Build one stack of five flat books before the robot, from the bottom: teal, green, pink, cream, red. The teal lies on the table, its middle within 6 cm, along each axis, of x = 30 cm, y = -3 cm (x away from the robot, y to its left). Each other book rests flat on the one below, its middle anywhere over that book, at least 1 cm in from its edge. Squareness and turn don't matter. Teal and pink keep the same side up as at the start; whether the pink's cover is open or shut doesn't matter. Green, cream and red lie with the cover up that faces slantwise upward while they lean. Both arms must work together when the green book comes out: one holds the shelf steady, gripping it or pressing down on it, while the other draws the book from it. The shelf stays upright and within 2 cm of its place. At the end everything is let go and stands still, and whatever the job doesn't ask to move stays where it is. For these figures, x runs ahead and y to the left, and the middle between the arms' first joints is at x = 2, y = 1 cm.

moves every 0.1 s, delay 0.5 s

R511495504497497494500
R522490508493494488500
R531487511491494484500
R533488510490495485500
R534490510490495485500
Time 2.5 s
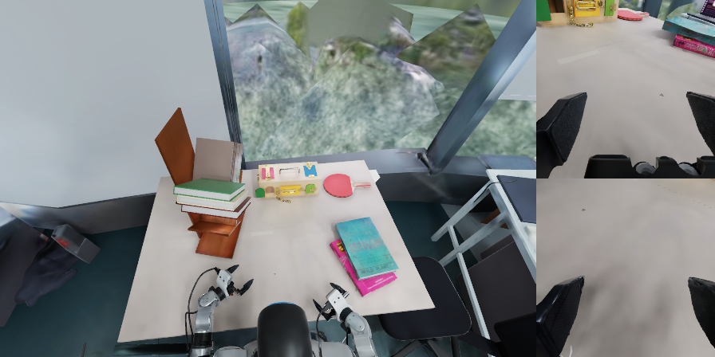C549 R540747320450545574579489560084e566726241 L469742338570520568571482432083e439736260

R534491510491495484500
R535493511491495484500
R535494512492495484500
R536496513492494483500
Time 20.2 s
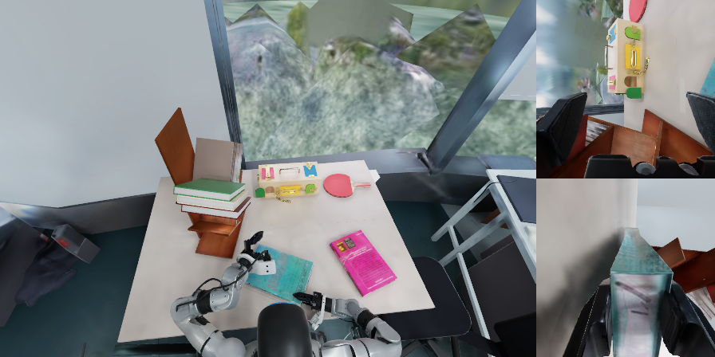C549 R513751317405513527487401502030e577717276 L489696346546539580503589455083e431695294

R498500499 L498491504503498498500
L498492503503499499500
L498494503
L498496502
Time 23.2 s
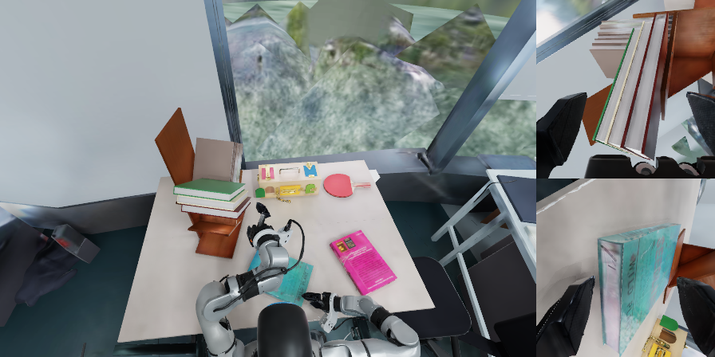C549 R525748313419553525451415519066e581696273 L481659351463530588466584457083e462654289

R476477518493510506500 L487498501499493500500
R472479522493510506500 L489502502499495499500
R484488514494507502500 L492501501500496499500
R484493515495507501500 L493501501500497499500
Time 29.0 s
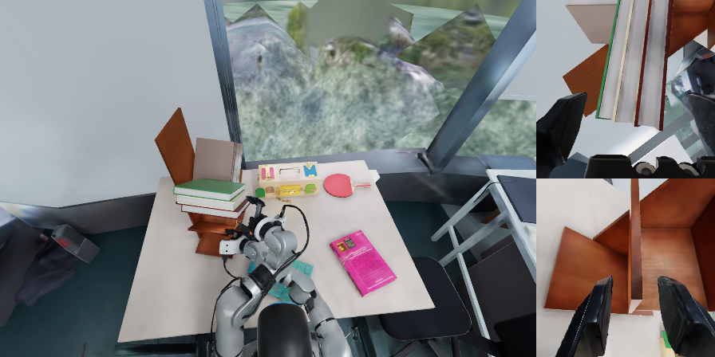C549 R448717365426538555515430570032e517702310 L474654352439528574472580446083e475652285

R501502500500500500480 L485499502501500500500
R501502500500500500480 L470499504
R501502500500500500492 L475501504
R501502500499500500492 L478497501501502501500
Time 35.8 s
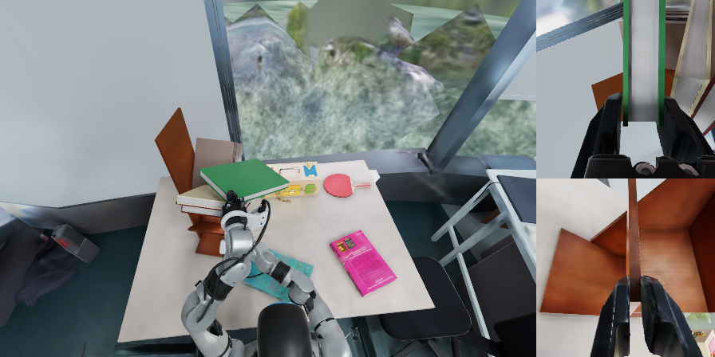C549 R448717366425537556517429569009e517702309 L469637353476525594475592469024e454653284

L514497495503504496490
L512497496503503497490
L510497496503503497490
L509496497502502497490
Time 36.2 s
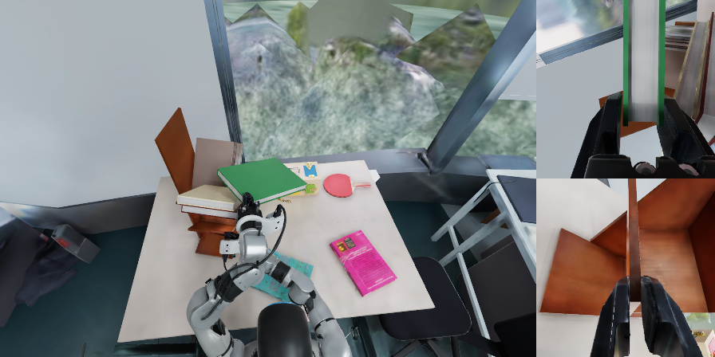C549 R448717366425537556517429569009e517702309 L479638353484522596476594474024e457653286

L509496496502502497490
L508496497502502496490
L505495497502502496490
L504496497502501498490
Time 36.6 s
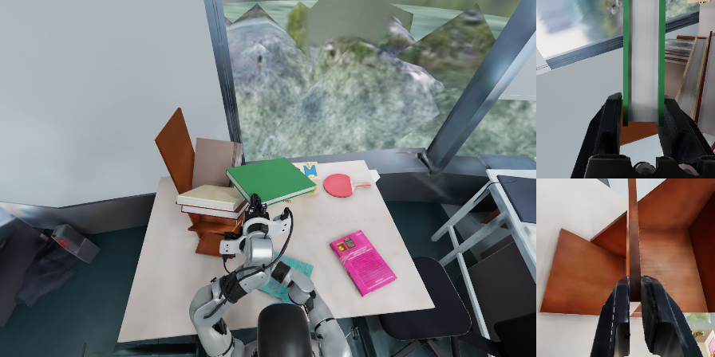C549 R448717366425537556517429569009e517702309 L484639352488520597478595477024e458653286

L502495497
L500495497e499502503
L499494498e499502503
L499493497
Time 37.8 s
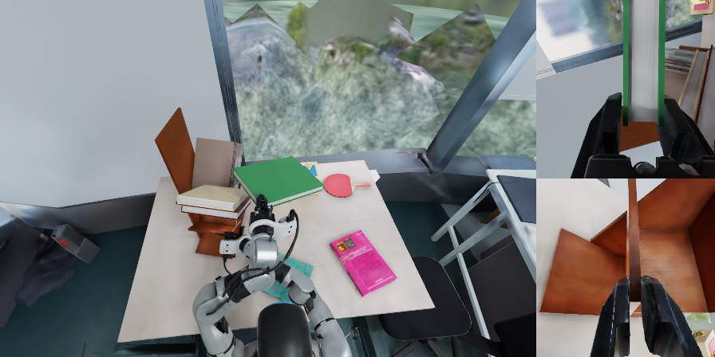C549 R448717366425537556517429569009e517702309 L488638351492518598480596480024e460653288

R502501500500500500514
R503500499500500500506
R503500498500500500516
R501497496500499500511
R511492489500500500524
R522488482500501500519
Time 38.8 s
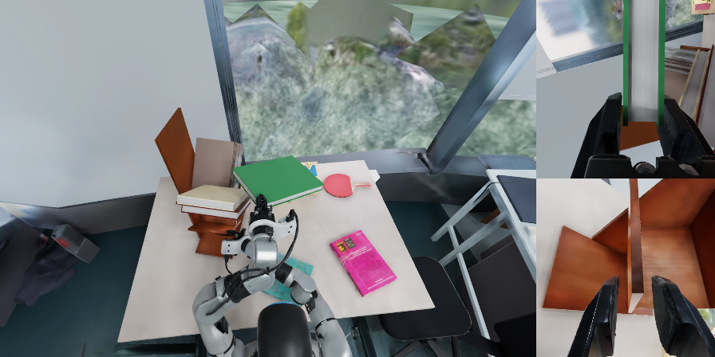C549 R450717365426537556517430569031e520704310 L488638351492518598480596481024e460653288

R529495503499514505500
R533498508498518506500
R540501511497522506500
R541500512498523506500
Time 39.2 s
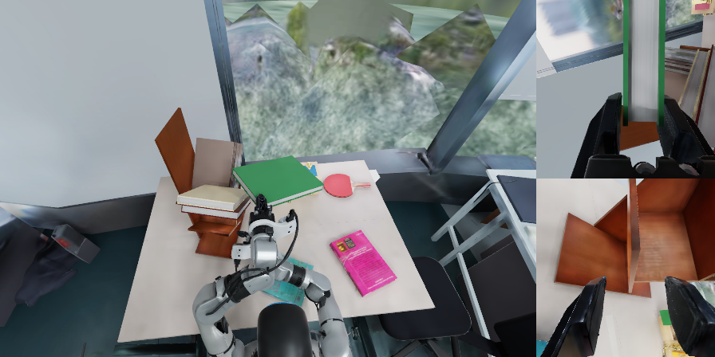C549 R461715360429538559520431569048e531707312 L488638351492518598480596481024e460653288

R542500512498523506500
R542500512498523506500
R542500512499523506500
R543501513499523506500
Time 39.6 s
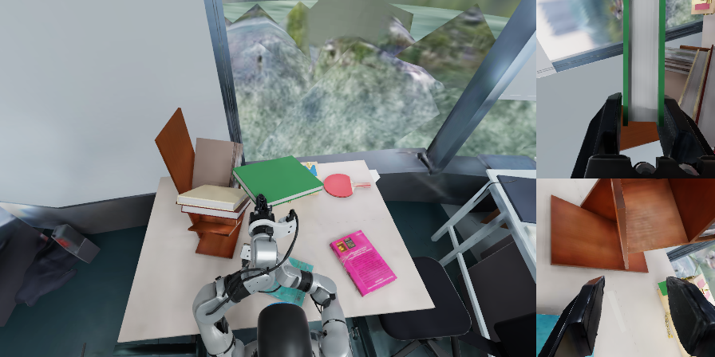C549 R472716360439538570535434567049e536712311 L488638351492518598480596481024e460653288

R543502512499524506500
R543503511498524505500
R544504510498524505500
R545506510498523505500
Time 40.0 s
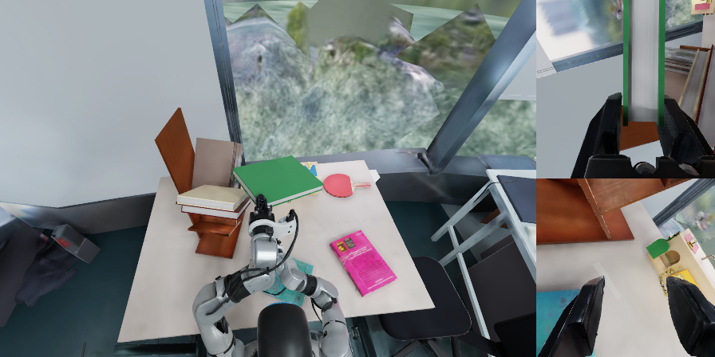C549 R487719364458539582555440558049e537716309 L488638351492518598480596481024e460653288

R545508508498523505505
R544509507498523505505
R543510505498524504506
R544512504497524504500
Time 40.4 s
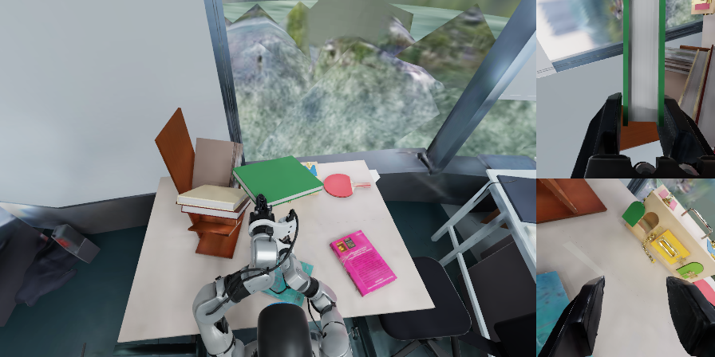C549 R501721368478540589573446542049e536720307 L488638351492518598480596481024e460653288

R529507502498516502500
R529508501499515502500
R533511501498517503500
R525508501499513502500
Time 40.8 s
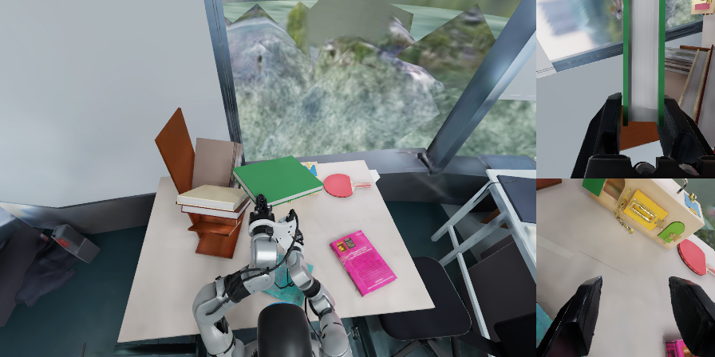C549 R516725371500544590585452523054e535723305 L488638351492518598480596481024e460653288

R527508501499514502508
R531510501499517502508
R524508500499514502505
R526509500499515502506
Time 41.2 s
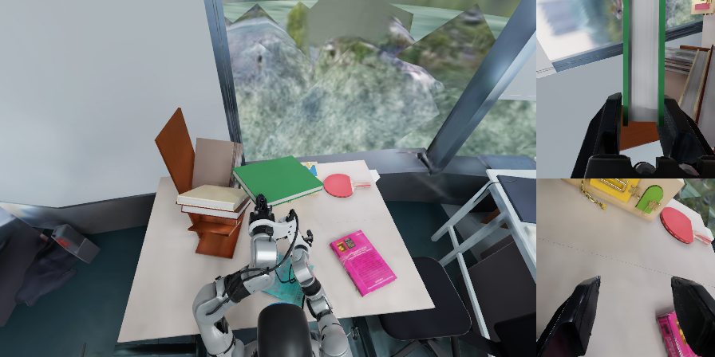C549 R527729372518548586590456506057e533724304 L488638351492518598480596481024e460653288

R531509501499517502505
R524506501500513501500
R525506501499513501505
R529508501499516502505
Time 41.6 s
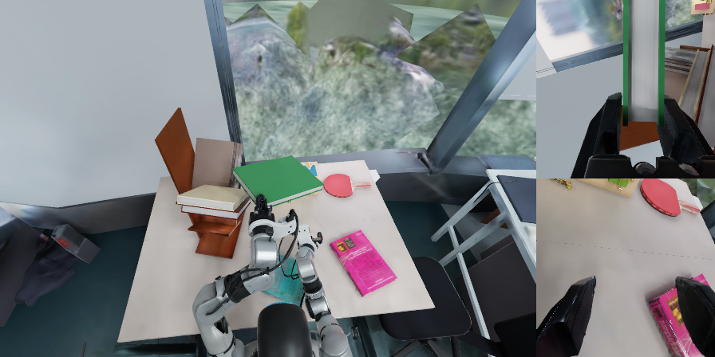C549 R538733372531552580591460490064e532725303 L488638351492518598480596481024e460653288

R523507501499513501500
R522506501499512501505
R521504502500512500505
R523505502500512500500
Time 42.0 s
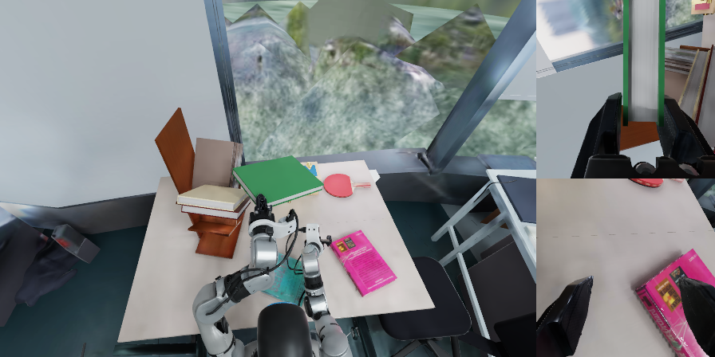C549 R547738372543556571589463475070e531724304 L488638351492518598480596481024e460653288

R515501502500508499500
R513499503500506499505
R511498503501506499505
R512498503501506499500
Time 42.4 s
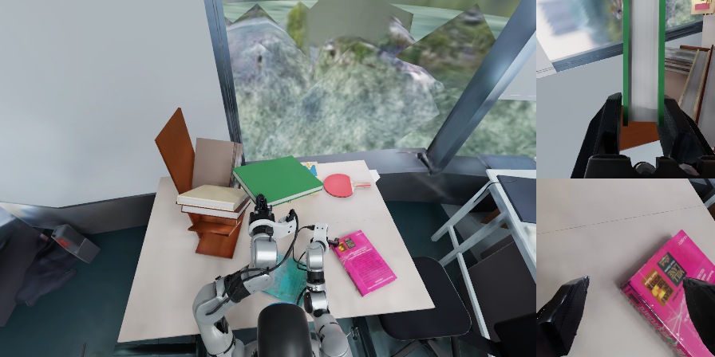C549 R556742372552560561585466461076e531722305 L488638351492518598480596481024e460653288

R508498504501505499500
R507496504501504498500
R507496504501503498500
R507496504501503499500
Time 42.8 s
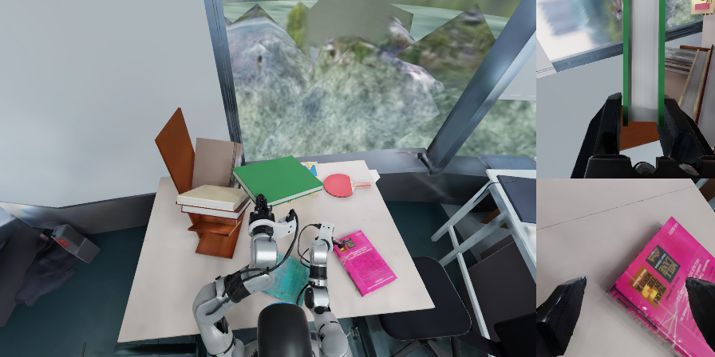C549 R563745371557562553581466452081e532719307 L488638351492518598480596481024e460653288

R507495504501503499500
R504495504502502498500
R502494504502501498500
R500492505502500498500
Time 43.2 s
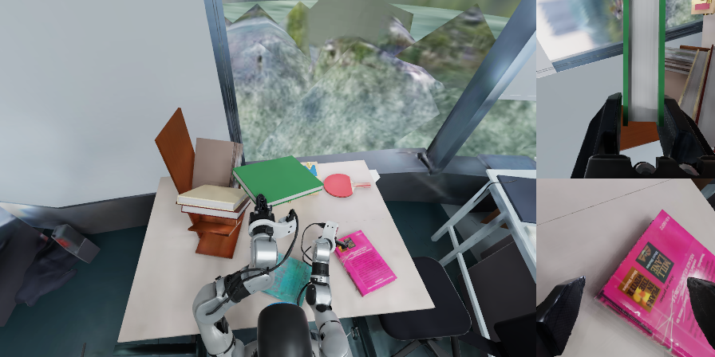C549 R566747371561564548577466447082e533717308 L488638351492518598480596481024e460653288

R499492504
R500490504502499497500
R500490504503499497500
R500492504502499497500
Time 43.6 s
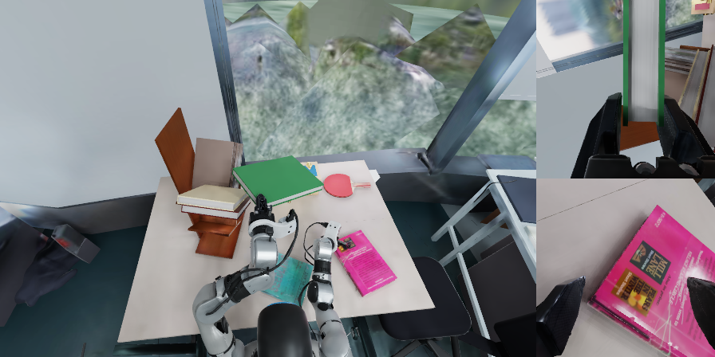C549 R569748371562564545575466444082e535715309 L488638351492518598480596481024e460653288

R499497502
hold
R500498501
hold
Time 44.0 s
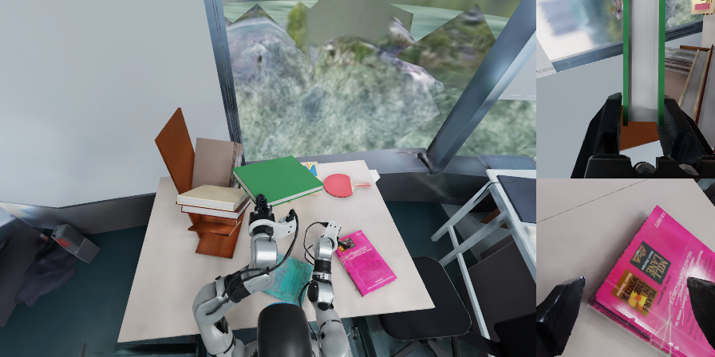C549 R569747371562564545575467443082e535715310 L488638351492518598480596481024e460653288

hold
R500514501
R500529500
R500535499
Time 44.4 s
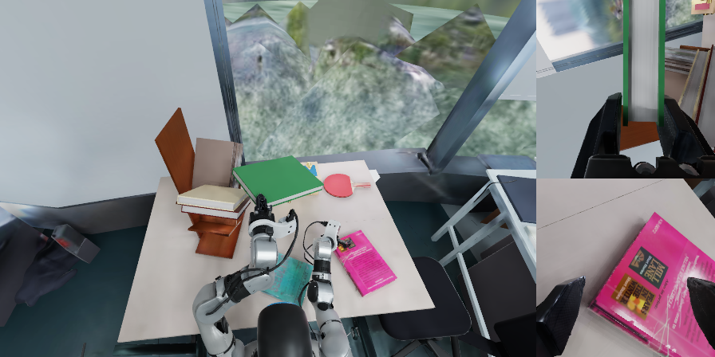C549 R569746372563563546575466444082e535715310 L488638351492518598480596481024e460653288

R512525488499508501500
R524514479500516501500
R522508481500514501500
R521505477500516500500
R524503469499519500500
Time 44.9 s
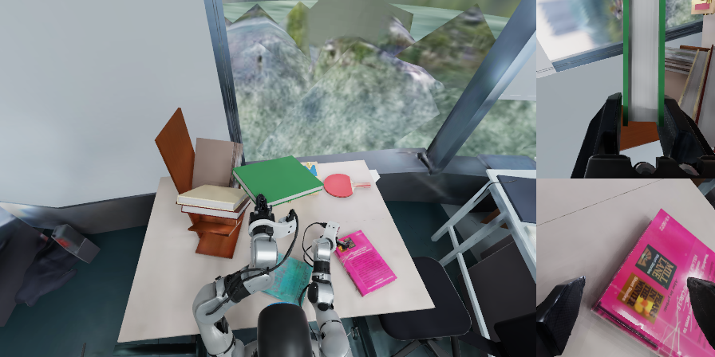C549 R568751373563562547575466444082e535716309 L488638351492518598480596481024e460653288

R525503462499523500500
R523502461499523501500
R529503469499517501500
R537503477499511501500
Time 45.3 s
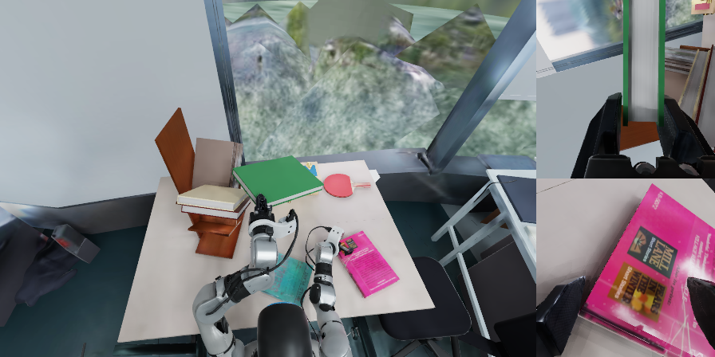C549 R574756368569562538567466434082e536718308 L488638351492518598480596481024e460653288

R528504486498505501500
R528505492498500501500
R532507495498497501500
R534505494498496500500
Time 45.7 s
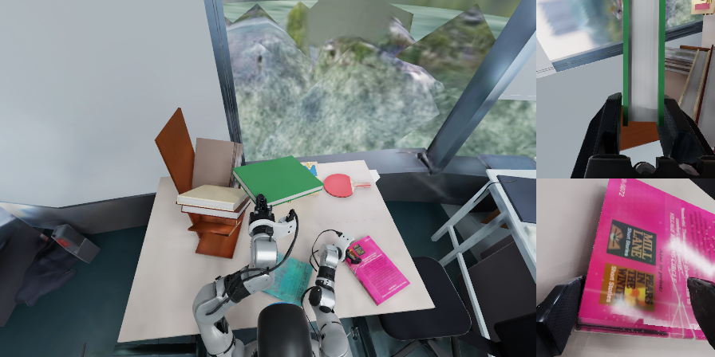C549 R582755357576562521549467419082e537721306 L488638351492518598480596481024e460653288

R533505490
R533505486498499500500
R530505485
R523505476498506500500
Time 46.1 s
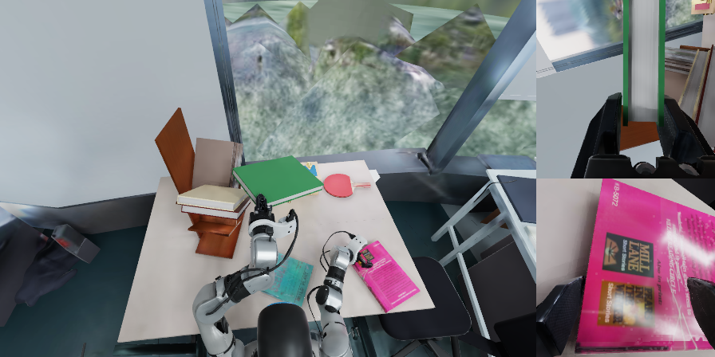C549 R594755354576562516544468416082e543720306 L488638351492518598480596481024e460653288

R518506470498510501500
R514503472499510501500
R508480487500505501500
R504458496
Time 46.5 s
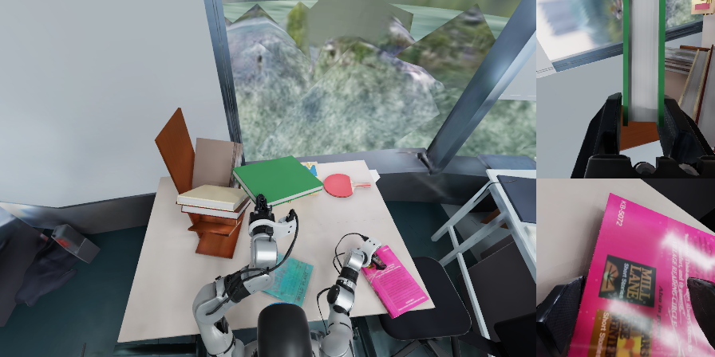C549 R606755351576562518546467418082e551718305 L488638351492518598480596481024e460653288

R502466499
R502485497
R502500495
R502501496
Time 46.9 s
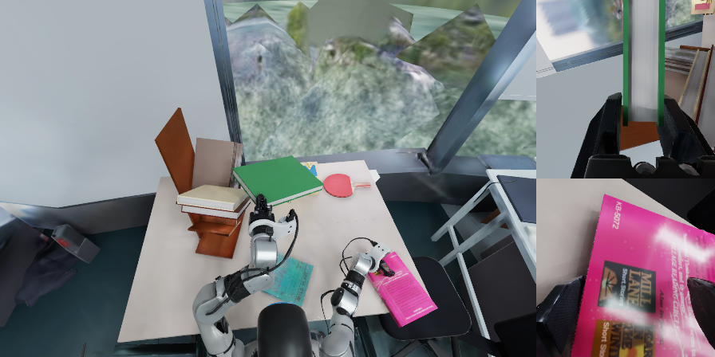C549 R611755345578562512540467414082e554719303 L488638351492518598480596481024e460653288

R502502496
R502501496
R502501497
R501501498
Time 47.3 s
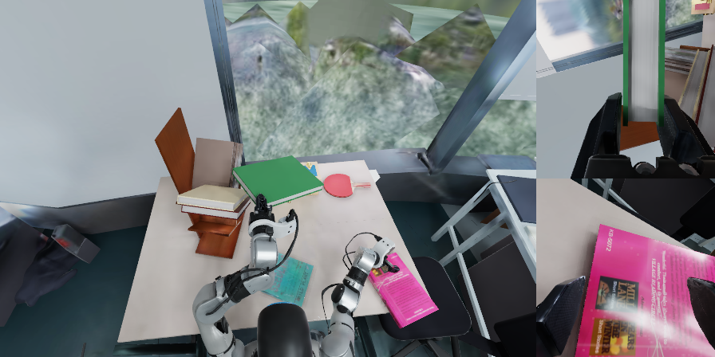C549 R612745345577562511539467414082e554716305 L488638351492518598480596481024e460653288

R501501498
hold
hold
hold
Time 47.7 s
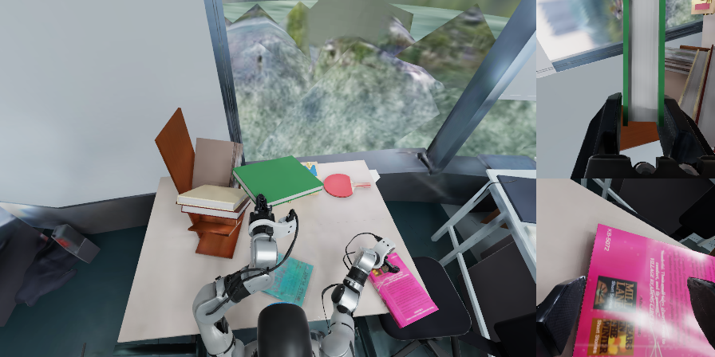C549 R612745345578562511539467414082e554716305 L488638351492518598480596481024e460653288

hold
R502499497496496495500 L505514500500508497490
R504498493493491491500 L510529499500515495490
R502497496494491492500 L512526497500514496490
R501495497494490491500 L519525493501516497490
R502495495492488490500 L518527494502518496490
R502497495494491492500 L513523495501514496490
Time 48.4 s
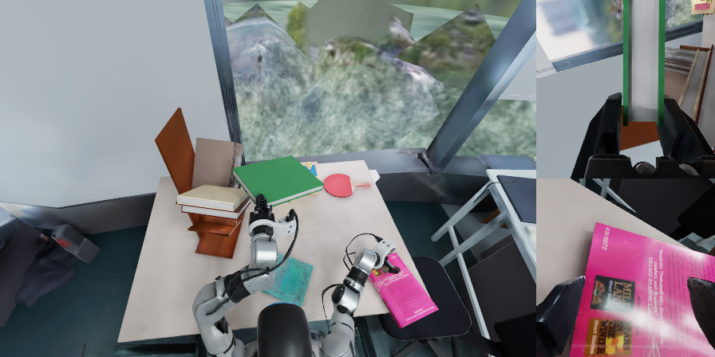C549 R612745344578562510539465415082e554717304 L488639351492518598480596481024e459654288

R502495497494490492500 L517521492502516496490
R504494494493489490500 L518524493503519495490
R503496494494491491500 L513521494501515496490
R502494496494491491500 L518518490503517496490
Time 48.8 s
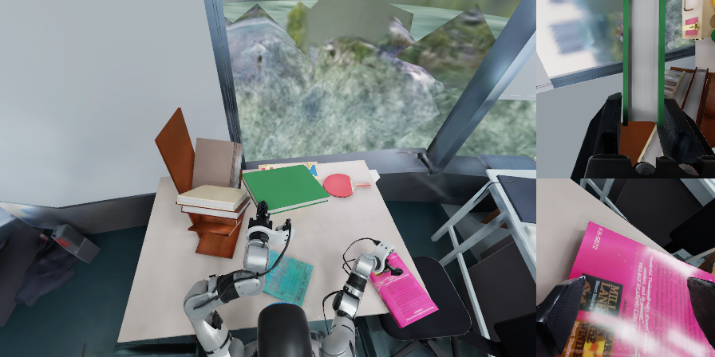C549 R614745341583555514544454422082e555722300 L490649352509519598483597483024e451659291

R504495493493490490500 L518521491504519494490
R505496493494492492500 L514520493502515496490
R503495494495492492500 L514516489504516496490
R503496491495492492500 L511520489505517495490
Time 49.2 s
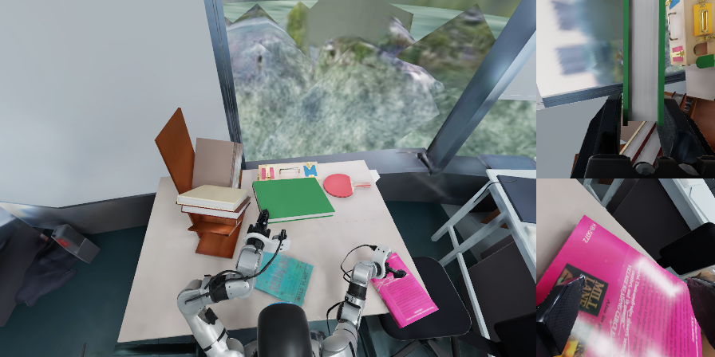C549 R615745339586547521548443433082e558727294 L493662353526520595486598483024e443669295

R504496489495492491500 L508527490502516495490
R503494488495492492500 L508523487504516496490
R501493485495492491500 L505523485505516496490
R501493481495492491500 L500529486503515496490
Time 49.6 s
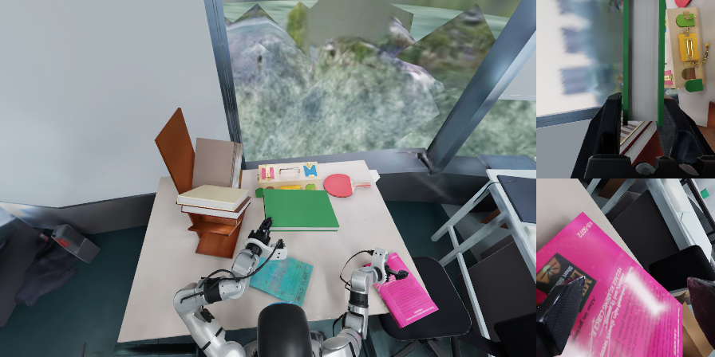C549 R616743338587539529549433444082e561730288 L496671352542518589488598486024e438678296

R501494487498496494500 L505513487504512497490
R501492483498496493493 L502510487505511497490e491513488
R499493475497494492493 L495517489504509498490e490513484
R497493468495492491500 L489526489503509498490
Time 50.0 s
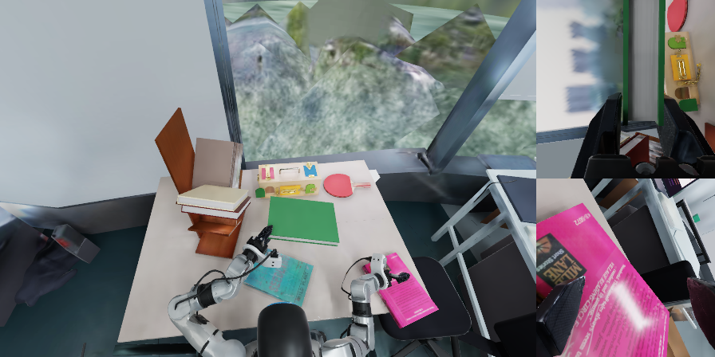C549 R616743334587533536547424455082e564731280 L496684351555516582491599487024e431687293

R499489481499495493500 L497508490505507498490
R498488478500496493494 L496511489504507498490
R498489468498496492494 L491519489502506498490
R496489458496494490500 L485530488501506499490
